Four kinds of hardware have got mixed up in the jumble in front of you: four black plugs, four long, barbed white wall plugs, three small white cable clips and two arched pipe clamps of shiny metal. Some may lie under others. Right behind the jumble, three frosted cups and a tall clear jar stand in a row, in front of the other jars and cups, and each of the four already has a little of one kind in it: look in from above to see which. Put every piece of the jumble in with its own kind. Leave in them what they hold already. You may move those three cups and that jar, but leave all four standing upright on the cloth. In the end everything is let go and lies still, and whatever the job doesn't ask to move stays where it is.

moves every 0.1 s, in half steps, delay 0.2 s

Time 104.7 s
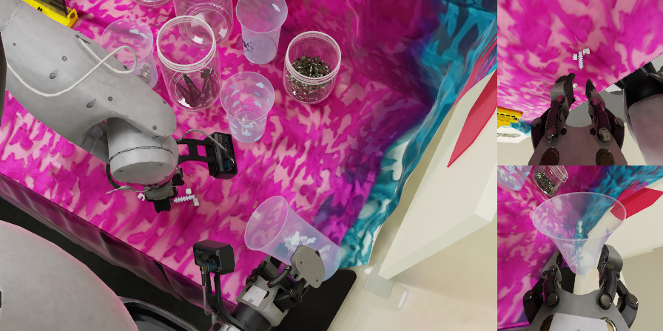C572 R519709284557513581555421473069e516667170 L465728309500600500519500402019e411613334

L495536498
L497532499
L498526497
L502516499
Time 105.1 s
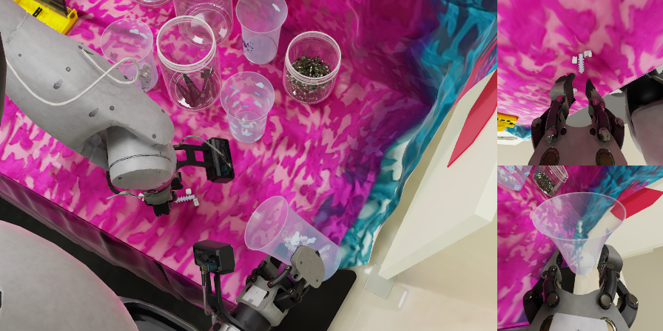C572 R519709284557513581555421473069e516667170 L464734309500600500520500402019e411616334

L503508498
L518504504
L530502504
L537500505
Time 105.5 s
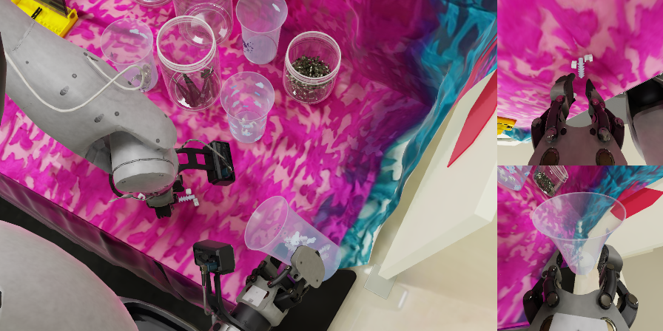C572 R519709284557513581555421473069e516667170 L466737310500600500519500402019e413618332

L539498504
L519500501
L501502497e493512499
L494504497500500500482e489510501
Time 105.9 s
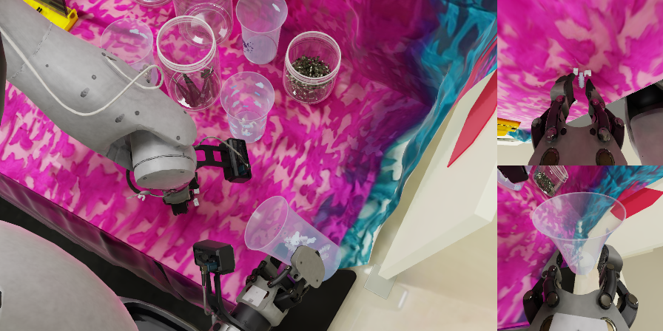C572 R519709284557513581555421473069e516667170 L471737311500600501519501402019e416620331

L498502497498500501482
L503500496499500498492
L503500498499500498494
L501500497500500500494
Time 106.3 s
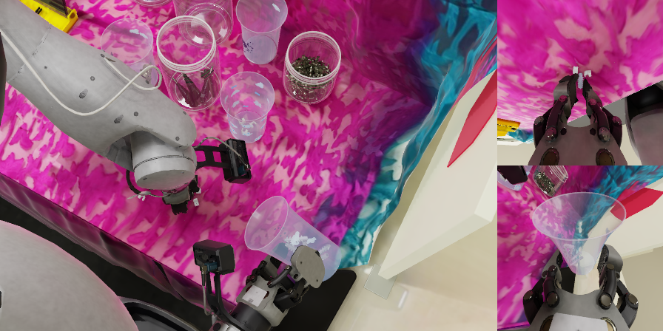C572 R519709284557513581555421473069e516667170 L470737310500600500519500402007e415620331

L500498500500500500494
L502490499
L502480499
L501464502
L501454502
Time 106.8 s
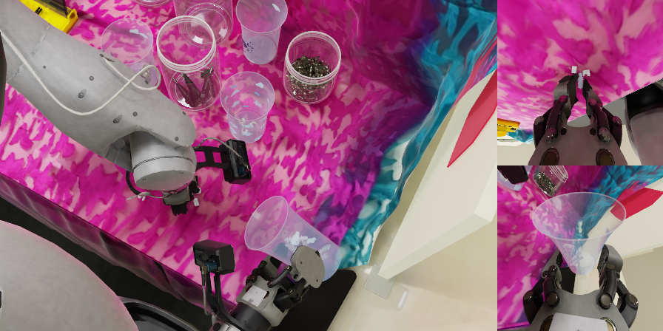C572 R519709284557513581555421473069e516667170 L470735310500600500519500402007e415619332

L502452503
L501452502
L501472502
L503490501
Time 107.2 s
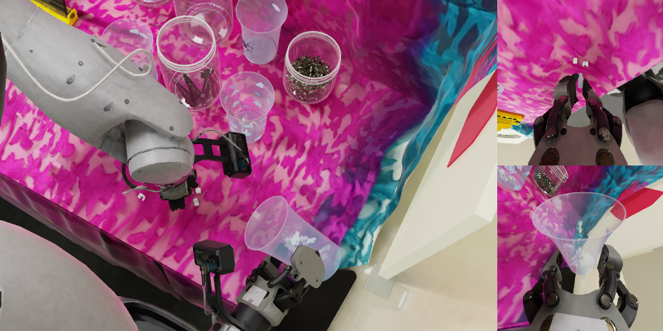C572 R519709284557513581555421473069e516667170 L470726310500600500519500402007e413614333

hold
hold
L509466495494508494494
L517432489488516486494
L533392486483524477494
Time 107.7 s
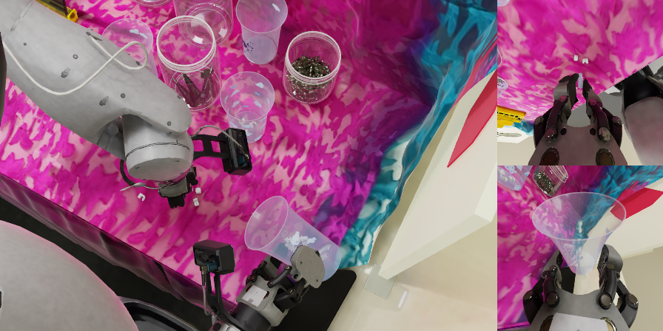C572 R519709284557513581555421473069e516667170 L471721309503600497515496401007e409609335

L539370480480528472494
L564376467477532467494e449474510
L578392452474536466494e471502505
L589450446480528472494
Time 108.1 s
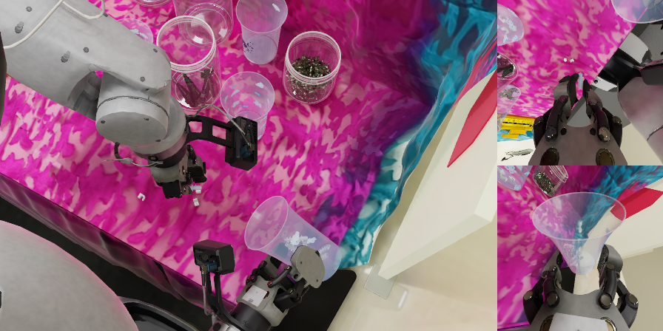C572 R519709284557513581555421473069e516667170 L479700303518597481494482402007e404603336

L594498450487518480494
L575534454493510492494
L562546468
L541540479e539544483
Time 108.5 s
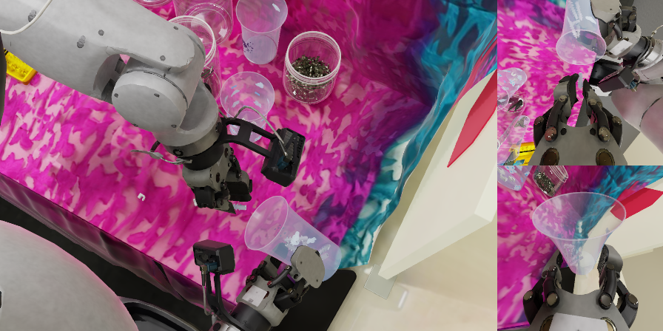C572 R519709284557513581555421473069e516667170 L498697292528590467476474407007e409608335

L523532487e521536488
L512516493
L507508496
L504504500500498500514
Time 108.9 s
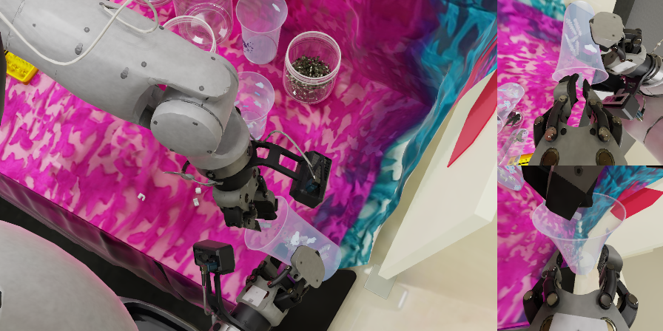C572 R519709284557513581555421473069e516667170 L503702290527591467476474407007e415613333

L502502499500500500513
L502500499499500498509
hold
hold
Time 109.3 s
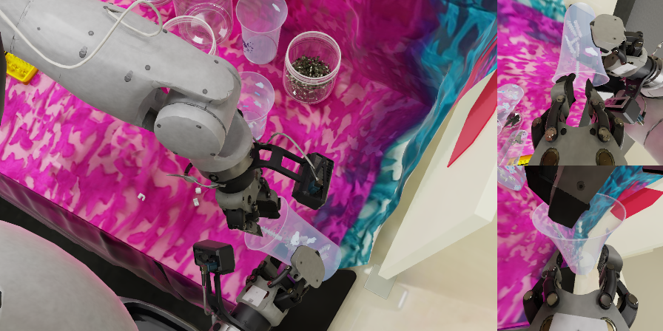C572 R519709284557513581555421473069e516667170 L503702290528590467476474407018e416614332

hold
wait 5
L485484506
L471466514
L442458532504502503500
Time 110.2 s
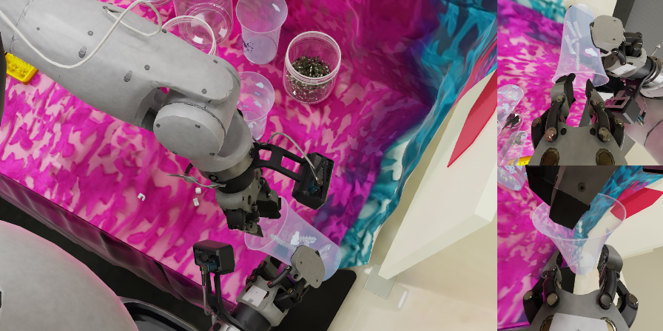C572 R519709284557513581555421473069e516667170 L502701290528590467476473407018e413612333

Re476498486 L420460545507506505500
Re470498483 L400490558513512507500
R503504496 L387518565517514509500e414494514
R495500512504494516490 L378532565518514513506e413506507
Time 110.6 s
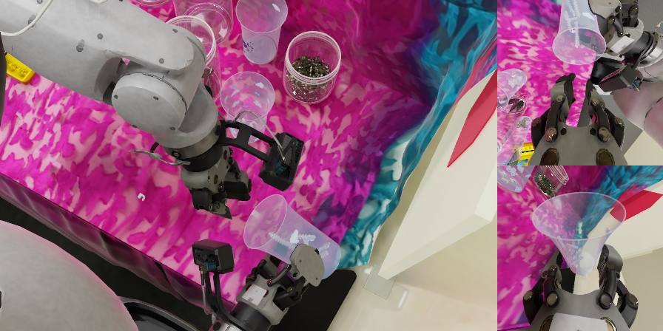C572 R519709284557512581555421473069e515667169 L488695298525592470471477407018e401607336

R489498525509488532490 L383530561516514512506
R484488545516482546490e516492496 L384530562516516512505
R480488559520480560490e507494496 L381532566517516511500
R492496573521490566490 L382530563517516511500e414504486
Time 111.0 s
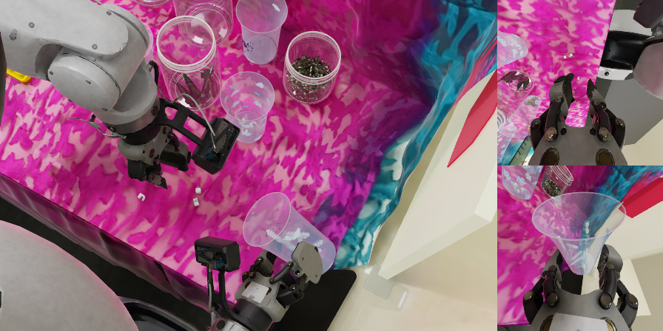C572 R515710290544523587578443476069e518667171 L460702313513597481460488409024e382606337

R499502590521496566490 L382530563517514511500e412510482
R513510610521506559490 L383530561517514511505
R522520618521512555490e436556574 L382532559517514511505
R528528608521514534490e431552582 L404526549514510508500
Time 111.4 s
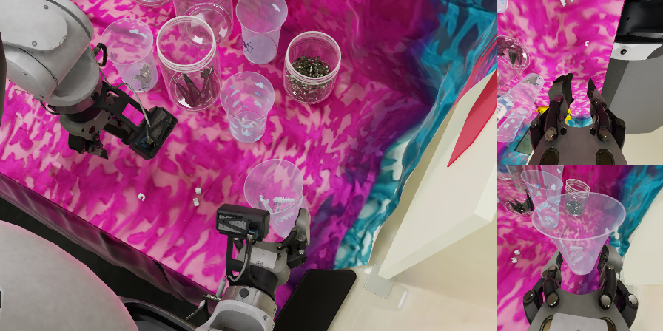C572 R513715309529530591596487474069e515671179 L436708327504600494449497414027e367606334

R540532592520516512490 L425518537509508509500
R530534566515512503490 L462508519505504504500
R525526548512510500490 L487504505e487510493
R516518528507506501490 Le493510495
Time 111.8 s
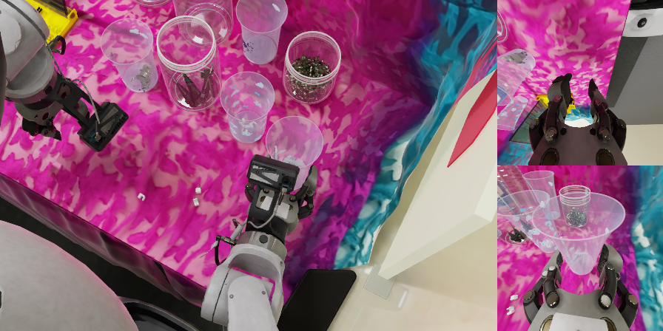C572 R518721324533524591594499467069e508678191 L424711333500600500445500417029e358606331

R512510514505504502490
R509504504504504503490
R506502499
R505502497
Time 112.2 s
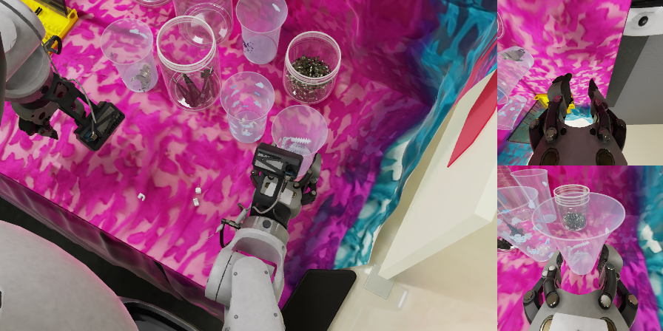C572 R520724329534522591594499465069e506680198 L424711333500600500445500416029e357606330

R506502494
R506502494
R506502494
R506502494
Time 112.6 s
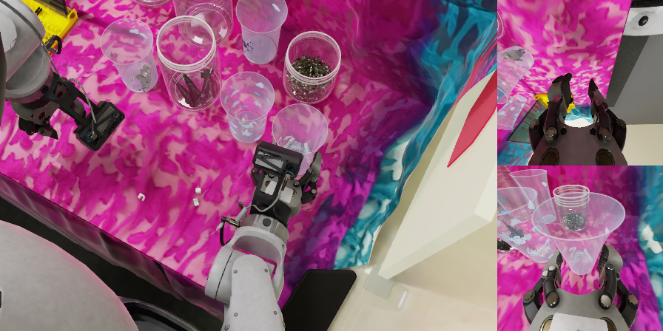C572 R520724329535522591594499465069e505680198 L424711333500600500445500416029e357606330

R503502496
hold
hold
R501500497501500502514
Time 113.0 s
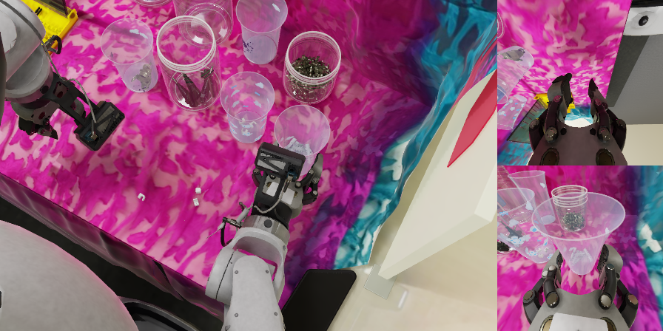C572 R520724329535522591593500464069e505680198 L424711333500600500445500416029e357606330

R499500498500500500510
R500500500500500500508
hold
hold
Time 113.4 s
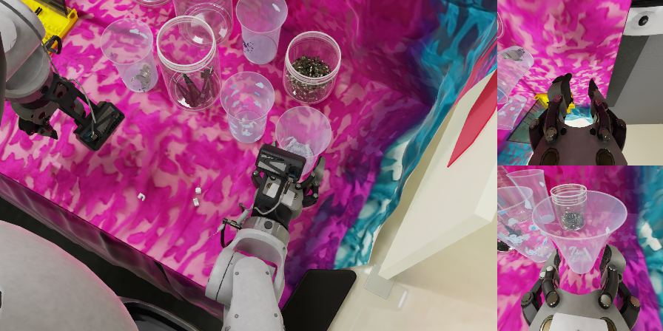C572 R520724328535522591593500464078e504680198 L424711333500600500445500416029e357607330

hold
R501498502502500499510
R501498502502500499510
R498500501500500500506
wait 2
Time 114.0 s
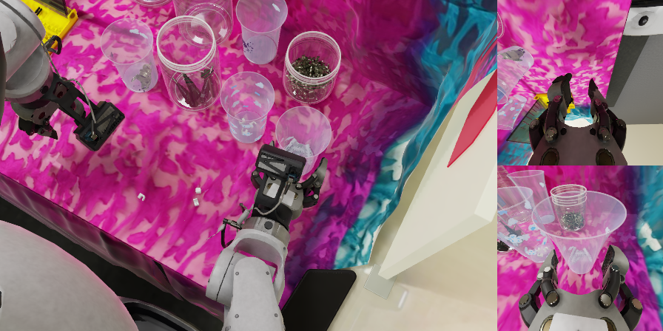C572 R520724328535522591593500464087e504680197 L424711333500600500445500416029e357607330

hold
R495494487
R489492472
R480490447496498500500
R474488430492498502500
R445484451489500504500
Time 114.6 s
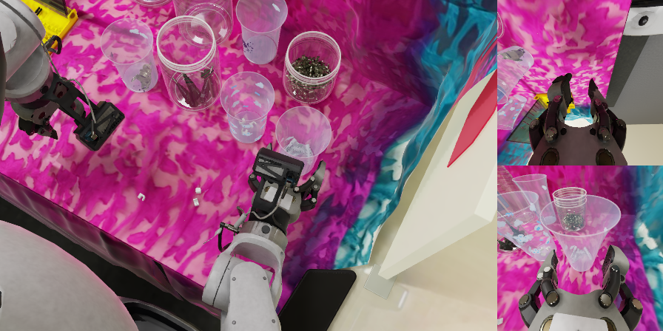C572 R518722324535522591593500464087e504679193 L424711333500600500445500416029e357607330

R417488478483502507500
R397488525492500507500
R398494555
R421500560
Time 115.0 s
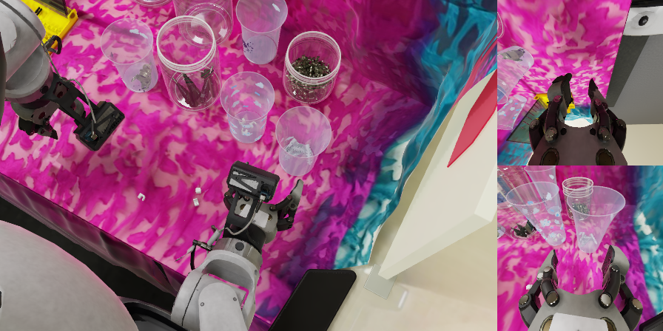C572 R502720320535530588593500463087e499679191 L424711333500600500445500416029e357607330

R443500554498496501500e455508550
R474500531e473504526
R493500508
R504502500
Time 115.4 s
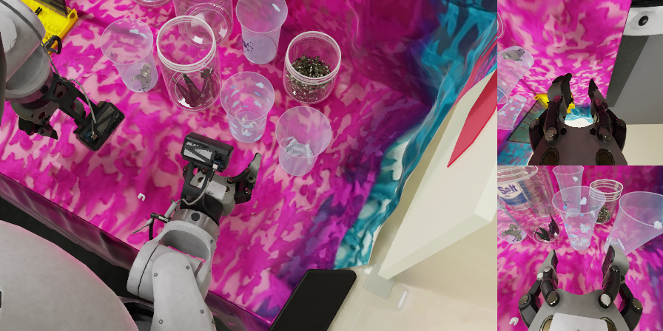C572 R492719329533531589594500465087e493680198 L424711333500600500445500416029e357607330

R503504498
R503502498
R503502498
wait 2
R510512522510502497500
R521520546519502494500
R524526560513500495500
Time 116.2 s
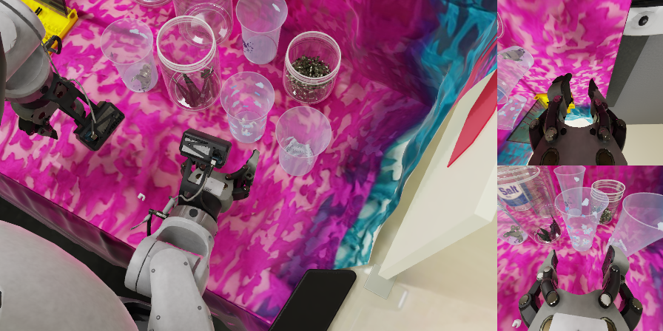C572 R494720332535526590593500464087e491680202 L424711333500600500445500416029e357607330

R525520566505500497500
R519508556
R512502539
R504500520503500501460
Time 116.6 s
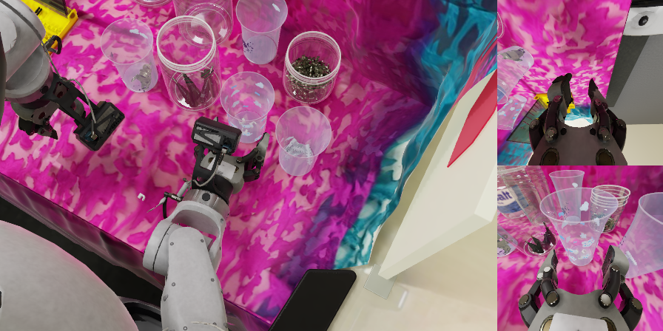C572 R498724342535521591593500464087e491681211 L424711333500600500445500416029e357607330

R502500508502500499460
R499500503500500500460
R498500501498500501460
R498500501498500501460
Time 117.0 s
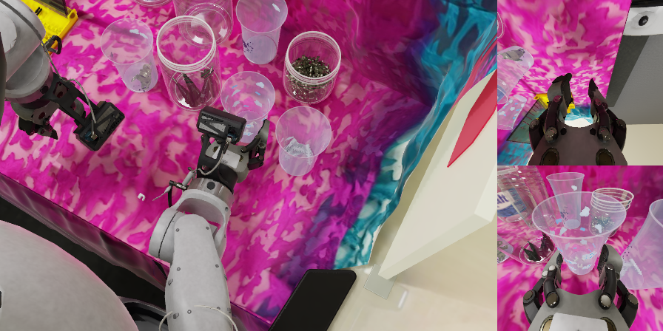C572 R499724344535520591593500464069e491681214 L424711333500600500445500416029e357607330

R498500501500500500460
hold
hold
hold
